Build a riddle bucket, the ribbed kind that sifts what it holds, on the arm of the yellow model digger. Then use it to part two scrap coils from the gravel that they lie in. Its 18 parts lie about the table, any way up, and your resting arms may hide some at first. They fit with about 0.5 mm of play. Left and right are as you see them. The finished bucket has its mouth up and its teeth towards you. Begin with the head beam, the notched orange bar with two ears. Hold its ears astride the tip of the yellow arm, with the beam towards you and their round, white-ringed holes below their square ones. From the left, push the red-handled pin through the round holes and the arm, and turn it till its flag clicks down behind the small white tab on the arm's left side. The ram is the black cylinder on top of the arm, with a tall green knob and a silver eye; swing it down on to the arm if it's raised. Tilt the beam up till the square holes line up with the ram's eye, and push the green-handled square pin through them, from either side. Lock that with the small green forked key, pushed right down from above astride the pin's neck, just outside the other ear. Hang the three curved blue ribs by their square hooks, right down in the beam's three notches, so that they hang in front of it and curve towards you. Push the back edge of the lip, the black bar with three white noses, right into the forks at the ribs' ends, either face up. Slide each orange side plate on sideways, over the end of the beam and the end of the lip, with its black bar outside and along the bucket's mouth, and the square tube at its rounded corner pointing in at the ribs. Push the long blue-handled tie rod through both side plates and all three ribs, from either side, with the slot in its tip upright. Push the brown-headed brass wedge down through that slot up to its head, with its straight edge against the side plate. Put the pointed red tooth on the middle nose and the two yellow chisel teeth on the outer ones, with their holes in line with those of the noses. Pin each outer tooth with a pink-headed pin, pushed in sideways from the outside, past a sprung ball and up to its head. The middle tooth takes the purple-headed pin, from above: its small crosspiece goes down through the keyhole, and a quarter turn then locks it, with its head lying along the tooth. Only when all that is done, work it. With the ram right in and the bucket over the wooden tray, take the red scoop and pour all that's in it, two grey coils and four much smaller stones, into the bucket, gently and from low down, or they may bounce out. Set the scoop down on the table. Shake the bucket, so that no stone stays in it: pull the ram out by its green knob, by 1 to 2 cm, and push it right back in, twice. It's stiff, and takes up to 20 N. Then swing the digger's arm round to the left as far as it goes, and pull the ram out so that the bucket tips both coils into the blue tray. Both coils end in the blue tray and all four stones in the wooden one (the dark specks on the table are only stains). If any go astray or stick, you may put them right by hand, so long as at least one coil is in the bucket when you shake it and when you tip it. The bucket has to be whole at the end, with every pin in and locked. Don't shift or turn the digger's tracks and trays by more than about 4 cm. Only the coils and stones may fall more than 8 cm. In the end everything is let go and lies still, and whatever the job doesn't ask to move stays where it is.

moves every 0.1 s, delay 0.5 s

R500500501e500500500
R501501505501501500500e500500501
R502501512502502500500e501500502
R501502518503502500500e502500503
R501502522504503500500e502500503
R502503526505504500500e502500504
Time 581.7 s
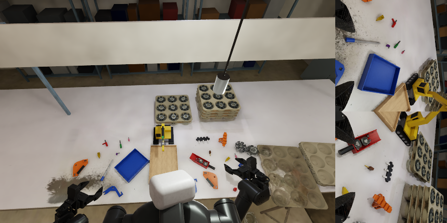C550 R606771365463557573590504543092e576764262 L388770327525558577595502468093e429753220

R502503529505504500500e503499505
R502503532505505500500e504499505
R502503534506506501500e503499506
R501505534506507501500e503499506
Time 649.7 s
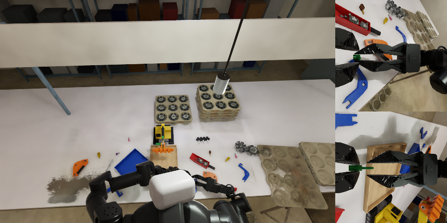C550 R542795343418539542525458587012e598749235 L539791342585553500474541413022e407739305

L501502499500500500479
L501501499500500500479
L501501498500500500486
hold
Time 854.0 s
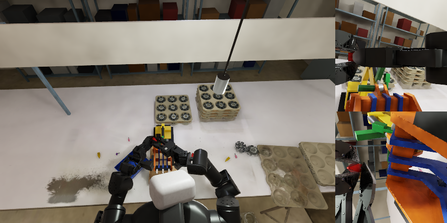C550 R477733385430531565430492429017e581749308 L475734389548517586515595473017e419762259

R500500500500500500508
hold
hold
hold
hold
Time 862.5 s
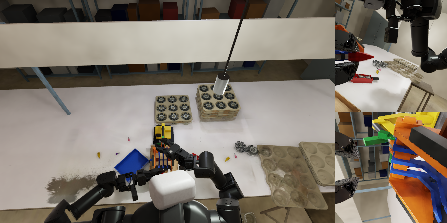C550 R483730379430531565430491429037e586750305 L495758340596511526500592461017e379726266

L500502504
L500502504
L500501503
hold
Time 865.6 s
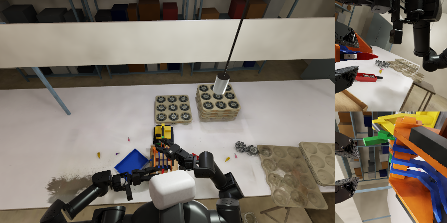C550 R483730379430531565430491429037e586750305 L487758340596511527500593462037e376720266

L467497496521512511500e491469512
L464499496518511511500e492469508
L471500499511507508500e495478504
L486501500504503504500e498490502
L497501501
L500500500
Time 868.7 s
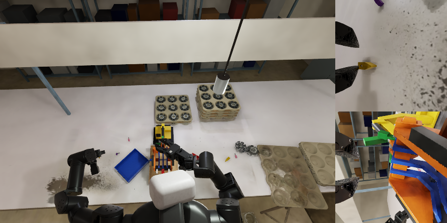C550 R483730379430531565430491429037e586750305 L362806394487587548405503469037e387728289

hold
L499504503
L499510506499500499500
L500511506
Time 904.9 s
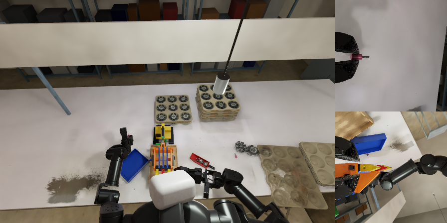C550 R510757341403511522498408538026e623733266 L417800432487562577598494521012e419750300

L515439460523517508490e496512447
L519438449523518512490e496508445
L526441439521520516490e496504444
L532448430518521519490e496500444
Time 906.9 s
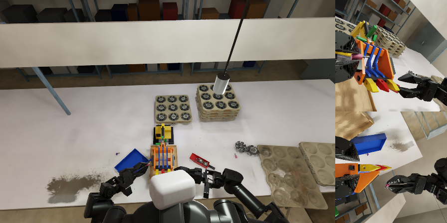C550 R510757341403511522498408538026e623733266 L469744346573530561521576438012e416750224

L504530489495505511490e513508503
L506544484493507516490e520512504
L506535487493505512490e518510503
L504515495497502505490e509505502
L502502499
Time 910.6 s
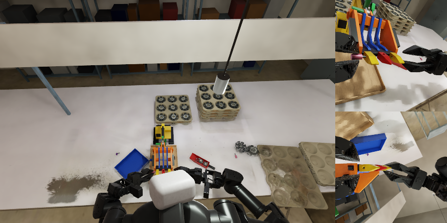C550 R510757341403511522498408538026e623733266 L477759340568552552503569427012e419753226

L506498499490501500490
L506498499493501500490
L505498499
L503499499
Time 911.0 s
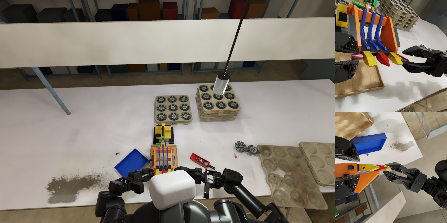C550 R510757341403511522498408538026e623733266 L478759340567557548504562421012e419755231

L502499499
L502499499
L502499499
L501499499
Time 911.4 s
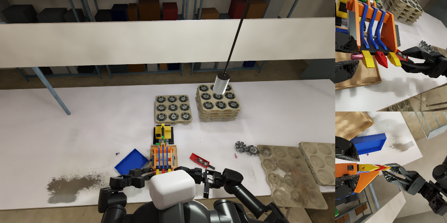C550 R510757341403511522498408538026e623733266 L479758340568561541504552415012e418758238

L501499499
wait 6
L501500499500500500518
L501500499500500500518
L501500499500500500515
L499502501500499500506
L499502501
L498501502
L498501502
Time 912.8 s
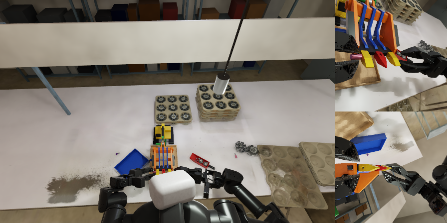C550 R510757341403511522498408538026e623733266 L480758339568561540504552415018e418758239

L498501502
L498501502
L498501502
L498501502
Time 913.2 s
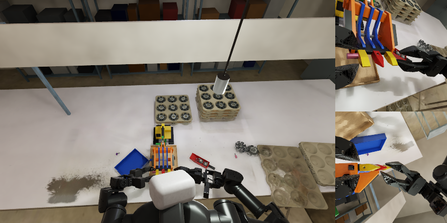C550 R510757341403511522498408538026e623733266 L480758339568561540503552415028e418758238

L498501502
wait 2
L493495498e500500499
L482485492e501499496
L480482490e501499495
L487489496e501500497
L496497499
hold
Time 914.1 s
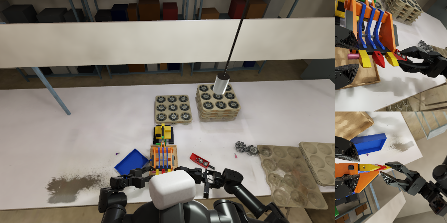C550 R510757341403511522498408538026e623733266 L479758339568561540504552415028e419758238

hold
hold
R511532499492503496500e500499494
R534593489475509487500e502496482
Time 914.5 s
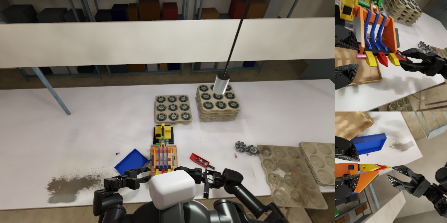C550 R510757341403511522498408538026e623733266 L474754337568561541504552415028e419758237

R543612478470511483500e503494478
R525565480483506490500e502495486
R506516492496501498500
hold
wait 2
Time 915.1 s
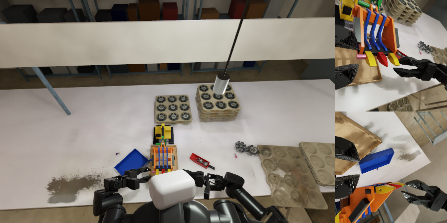C550 R518779339407526526492417556026e623732263 L474753337568561541504552415028e419758237

R503500506499502500500e500500501
R512500521498507500500e500500501
R527502542497514500500e501499501
R544502562495521499500e501499502
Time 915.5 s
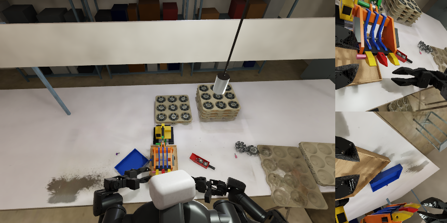C550 R522789336409534526490423563026e624731260 L474753337568561541504552415028e419758237

R561503574493527500500e501498502
R578503578491532501500e501498502
R594506577489535502500e501498501
R606507568488537503500e502498502
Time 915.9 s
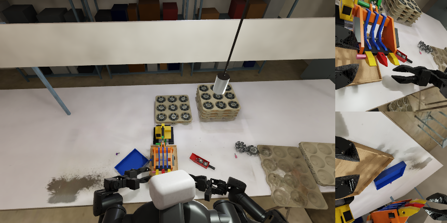C550 R525789341411534531494425566026e624731260 L474753336568561541504552415028e419758237

R615509555486538505500e502497502
R617510539485538508500e502497502
R613514523484536510500e502497502
R602516507484534512500e501498502
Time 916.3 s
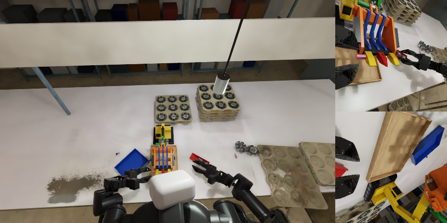C550 R551791371430539559523434571026e624731261 L474753336568561541504552415028e419758237

R589515496485531514500e501498501
R572513487486528516500e501498501
R556512482487524516500e502498501
R540509482490519515500e501498501
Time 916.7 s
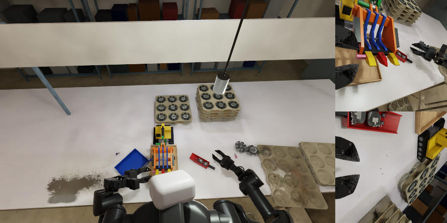C550 R597796393464550579565453560026e625730262 L474753336568561541504552415028e419758237

R528507484492515513500e501498501
R517504487494511510500e501499501
R509501493497506506500e501499500
R504499498499502502500e500500500
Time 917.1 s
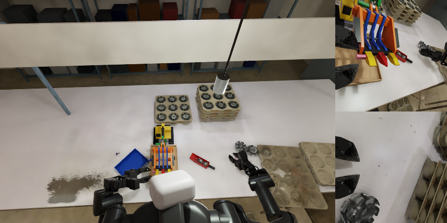C550 R630804390487564576592481533026e625729262 L474753336568561541504552415028e419758237

R502500499
hold
hold
hold
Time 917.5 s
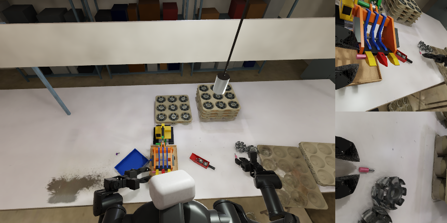C550 R640807384489570570599499516026e626728263 L474753336568561541504552415028e419758237

hold
hold
hold
hold
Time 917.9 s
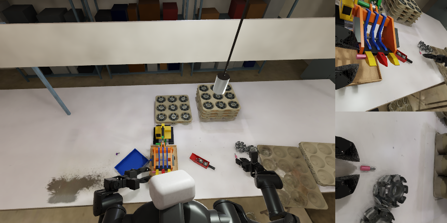C550 R641807384490571570599500515026e626729263 L474753336568561541504552415028e419758237

R499504504500503500500
R498508509500506500500
R495509509500505500500
R496508508
R498509508
R499508507
R498506505
R498504504
R498503502
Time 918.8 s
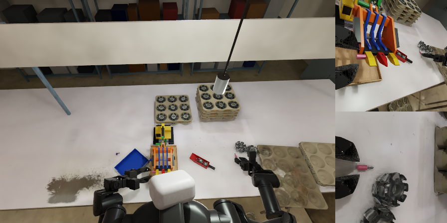C550 R641809387494571570600500509026e624731265 L474753336568561541504552415028e419758237

R498502501
R499501500500500500474
R499501500500500501474
R499501500500500500482
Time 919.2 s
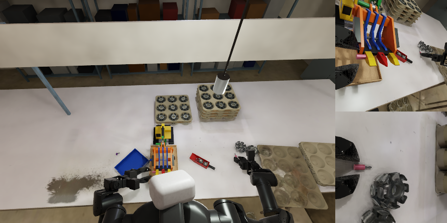C550 R641812389494571570600500508026e623733267 L474753336568561541504552415028e419758237

R499501500500500500490
R499501500500500500490
R499501500500500500490
R499495500
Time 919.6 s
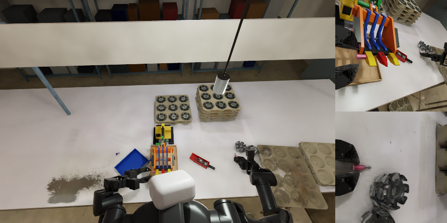C550 R640812390494571570600500508015e623733268 L474753336568561541504552415028e419758237

R499489500
R500485500
R500485500
R500486499
R501485500
R501490500
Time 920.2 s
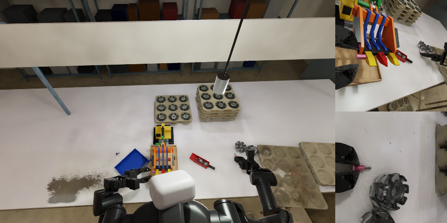C550 R640811390494571570600500508011e623733268 L474753336568561541504552415028e419758237

R500496500
hold
hold
hold
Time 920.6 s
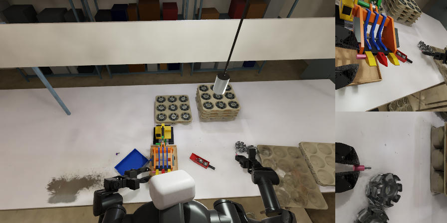C550 R640805390494571570600500508011e624730267 L474753336568561541504552415028e419758236

R491498502500498501490e500500501
R467493509500491503490e500500504
R432484516501482505490e499501509
R401474517502475506490e499502513
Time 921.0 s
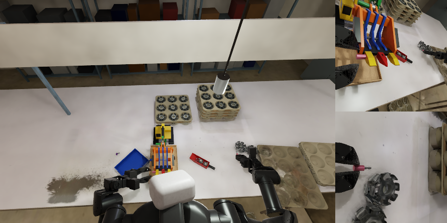C550 R640803390494571570600500508011e625730266 L474753336568561541504552415028e419758236

R379466510501469506490e499501516
R367459497500464506490e498500520
R364454480500460505490e498500522
R370453462500459503490e498498522
R383455446500460501490e498497522
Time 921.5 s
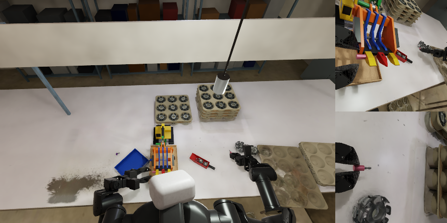C550 R622800393479570568597505525011e625730269 L474753336568561541504552415028e419758236

R401460434500462500490e498496520
R422466429499466498490e499495519
R442474431498470496490e499494518
R459479440499475496490e499495515
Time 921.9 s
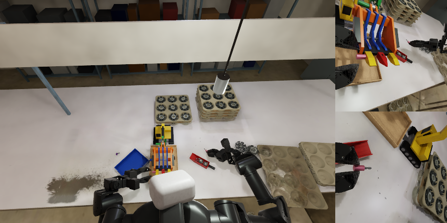C550 R569784387443568546571513569011e624730276 L474753336568561541504552415028e419758236

R474486454500482497490e499496510
R487492472500490498490e500497505
R495498488500496499490e500498502
R499500497
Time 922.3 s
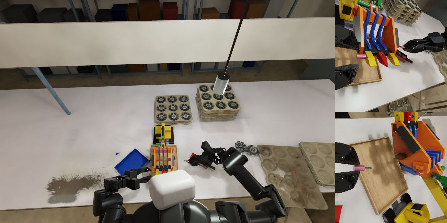C550 R533769359428569511529515594011e623729284 L474753336568561541504552415028e419758236

hold
hold
hold
R491494498504496500490e498500504
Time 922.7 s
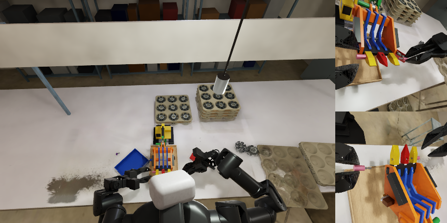C550 R524764343430572495509515598011e623727288 L474753336568561541504552415028e419758236

R476481495513491500490e495501511
R470476493516490500490e494501513
R482486495509494500490e497501508
R495496499503498500490
hold
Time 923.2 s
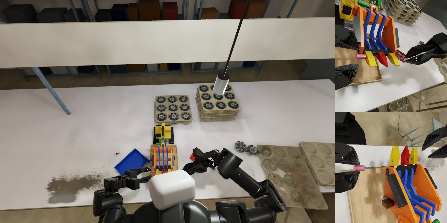C550 R524764343431572495508514599011e622727288 L474753336568561541504552415028e419758236

hold
hold
hold
R499500500
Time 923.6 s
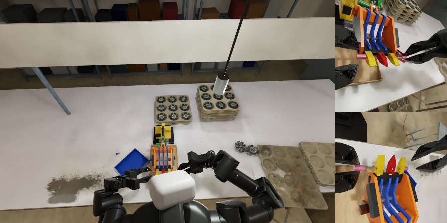C550 R516758341431572499498500600011e621727292 L474753336568561541504552415028e419758236

R497501500
R496501500
R495501500
R495500501499500501490
R495500501
R495501500
R495501500
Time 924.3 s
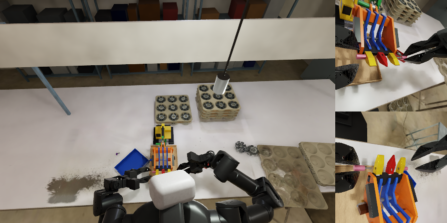C550 R515758341431572499498499600011e621728292 L474753336568561541504552415028e419758236

R495500500
R496500501
R497500500
hold
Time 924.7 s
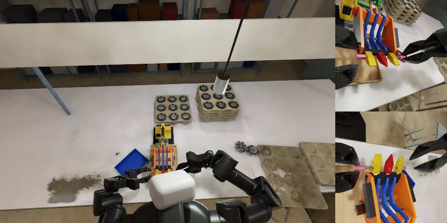C550 R514758341430571498498500600011e619729293 L474753336568561541504552415028e419758236

hold
hold
R497500500501501500490
R496500500
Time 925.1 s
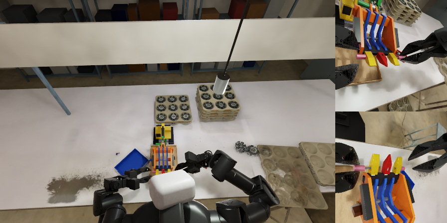C550 R512758341430571498498500600011e618730294 L474753336568561541504552415028e419758236

R495500499502501499490
R495500499
R495499499
R496499499501500500490
R496499499504500500490
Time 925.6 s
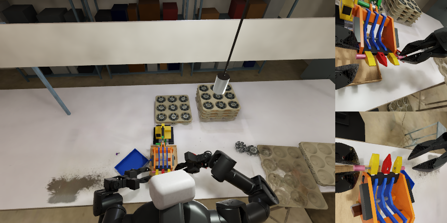C550 R511758341430571499498499600011e618730295 L474753336568561541504552415028e419758236

R495500499507500500490
R495501499508500500490
R497501499505500500490e506495496
R497500499505500500490e506493496
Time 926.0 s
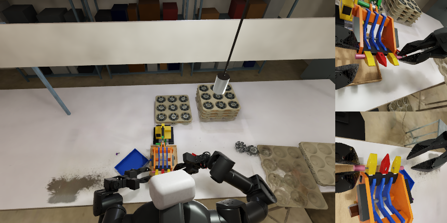C550 R510758341431572501499498600011e616731296 L474753336568561541504552415028e419758236

R497500499508500500490
R496500499509499500490
R497501499508500499490
R497501499504500500490
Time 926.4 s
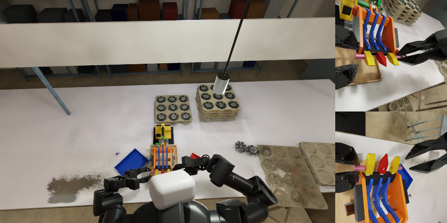C550 R508758341431572508500489599011e617731294 L474753336568561541504552415028e419758236

R498500499
hold
hold
hold
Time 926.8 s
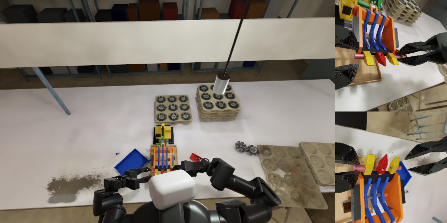C550 R507758341431570516500478598011e619729292 L474753336568561541504552415028e419758236

R500500499500500500514
R500500499500500500514
R500500499500500500512
R500500501500500500505
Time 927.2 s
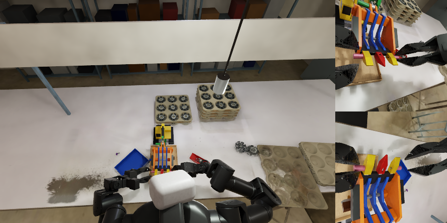C550 R507758340431570517500476597011e620729292 L474753336568561541504552415028e419758236

hold
hold
hold
hold
hold
